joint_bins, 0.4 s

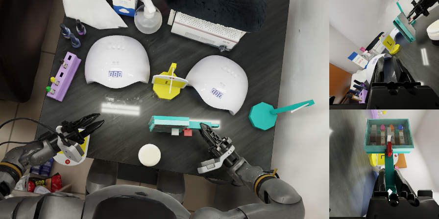R joints -44 -73 107 7 -31 -13 -70, 231 -150 88, 64 77 -7, 13 -2 99, 18. L joints 14 66 -27 6 10 -60 15, 199 135 106, 65 -76 2, -56 -49 -67, 20. Camera 146 30 859, 15 -9 -99, 17 -98 11

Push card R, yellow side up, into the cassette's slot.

128 128 128 128 128 128 128 0 198 110 176 112 195 145 182 64
